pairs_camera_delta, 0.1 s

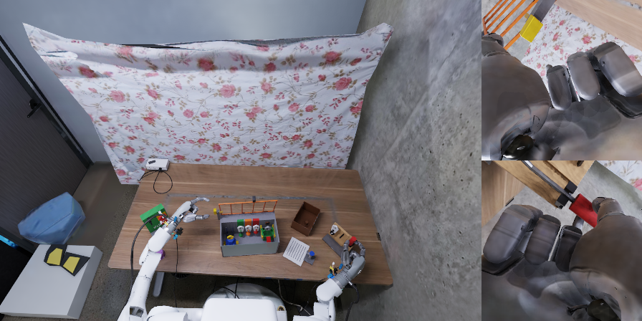R 537 395 1193, 6 -69 72, -100 -7 2, 20, tips -50 -146 232, -48 -173 232, -22 -137 133, -3 -139 130, 16 -145 125. L -167 245 1224, 94 17 29, -7 -75 65, 73, tips -85 123 222, -85 208 221, -35 144 124, -15 144 123, 4 153 118. Camera 1332, -2 -65 -76

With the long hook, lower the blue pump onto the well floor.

R: position x=+6 y=-3 z=+4 rotation rx=+0.0 ry=+0.0 rz=+0.1 grip=-20 thumb thumb_x=+0 thumb_y=+0 thumb_z=+0 middle middle_x=+0 middle_y=+0 middle_z=+0 | L: position x=+0 y=+0 z=+0 grip=+2 thumb thumb_x=+0 thumb_y=+0 thumb_z=+0 index index_x=+0 index_y=+0 index_z=+0 middle middle_x=+0 middle_y=+0 middle_z=+0
